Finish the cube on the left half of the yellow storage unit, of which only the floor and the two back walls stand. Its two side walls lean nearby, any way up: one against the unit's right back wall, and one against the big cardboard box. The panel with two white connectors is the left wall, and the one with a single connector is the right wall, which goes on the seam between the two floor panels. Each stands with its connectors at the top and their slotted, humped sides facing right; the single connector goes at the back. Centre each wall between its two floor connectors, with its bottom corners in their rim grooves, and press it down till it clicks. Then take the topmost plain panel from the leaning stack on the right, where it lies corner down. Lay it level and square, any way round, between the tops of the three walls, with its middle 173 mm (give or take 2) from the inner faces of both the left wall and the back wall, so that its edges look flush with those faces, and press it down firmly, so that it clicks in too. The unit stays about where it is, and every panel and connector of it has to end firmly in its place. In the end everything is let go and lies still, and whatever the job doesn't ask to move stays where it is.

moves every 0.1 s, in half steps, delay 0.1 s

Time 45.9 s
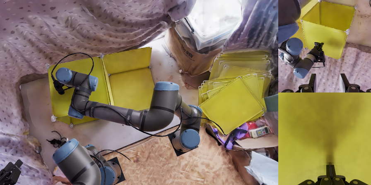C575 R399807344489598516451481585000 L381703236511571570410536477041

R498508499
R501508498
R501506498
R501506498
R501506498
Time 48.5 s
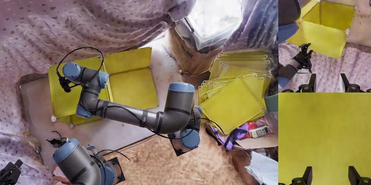C575 R416785341489598515451481585060 L381703236511571570410536477041

R505490497
hold
hold
hold
hold
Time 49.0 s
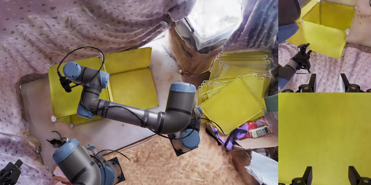C575 R417783341489598515451481585060 L381703236511571570410536477041

hold
hold
hold
hold
hold
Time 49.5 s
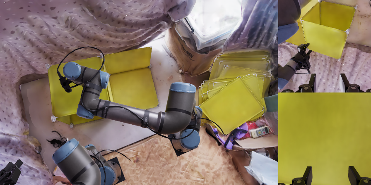C575 R417783341489598515450481585060 L381703236511571570410536477041

hold
hold
hold
hold
hold
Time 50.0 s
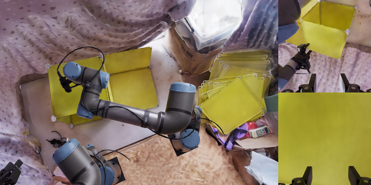C575 R417783341489598515450481585060 L381703236511571570410536477041

done
